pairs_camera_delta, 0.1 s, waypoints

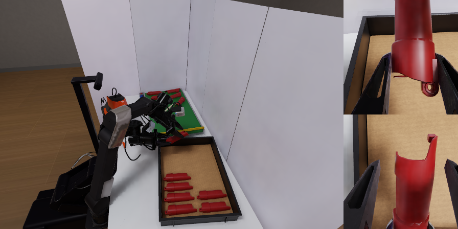R 49 88 888, 73 55 41, 0 59 -80, 57. L -13 130 916, 100 6 3, -1 59 -81, 40. Camera 781, 0 -81 -59

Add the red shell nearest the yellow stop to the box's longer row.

R: position x=+0 y=+0 z=+0 rotation rx=+0.4 ry=+0.2 rz=+0.0 grip=-57 | L: position x=+1 y=-1 z=+1 rotation rx=-0.2 ry=+0.1 rz=-0.2 grip=-40
